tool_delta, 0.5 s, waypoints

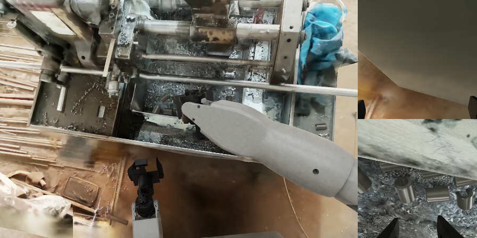R -108 782 217, -11 95 30, -99 -7 -14, 33. L -361 1085 60, -21 61 76, 98 16 13, 89. Base. Camera 882, -20 96 21, 98 20 0

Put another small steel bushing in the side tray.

R502487554500499501501 L500500500500500500500
